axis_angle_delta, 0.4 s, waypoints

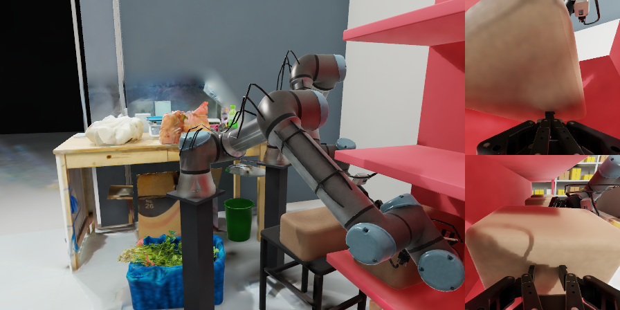R -606 47 120, -75 51 -42, 56 83 0, 43. L -780 166 132, 3 -96 -29, -18 -29 94, 0. Camera -785 1114 557, 59 -78 -21, -79 -61 0

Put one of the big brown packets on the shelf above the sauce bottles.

right position: -3.1 1.8 -0.4; rotation: 0.59 0.81 -0.08 5.4; gripper: 4.2
left position: -2.3 1.2 -1.1; rotation: -0.09 -0.77 0.63 0.6; gripper: 0.0
